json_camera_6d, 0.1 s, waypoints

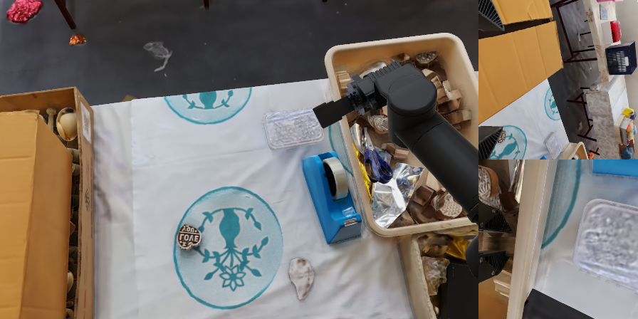R 285 -149 991, 11 -2 99, -45 -89 3, 23. L -424 144 477, 27 -53 81, 94 31 -11, 108. Camera 949, 0 -35 -94
{"right": {"position": [0.285, -0.149, 0.991], "rotation": [-0.889, 0.447, 0.103, -0.446, -0.895, 0.029], "gripper": 0.023}, "left": {"position": [-0.424, 0.144, 0.477], "rotation": [0.194, -0.790, -0.582, 0.943, 0.314, -0.113], "gripper": 0.108}}

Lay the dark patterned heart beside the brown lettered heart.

{"right": {"position": [0.295, -0.161, 0.931], "rotation": [-0.890, 0.444, 0.105, -0.444, -0.896, 0.023], "gripper": 0.012}, "left": {"position": [-0.424, 0.144, 0.477], "rotation": [0.194, -0.790, -0.582, 0.943, 0.314, -0.113], "gripper": 0.108}}
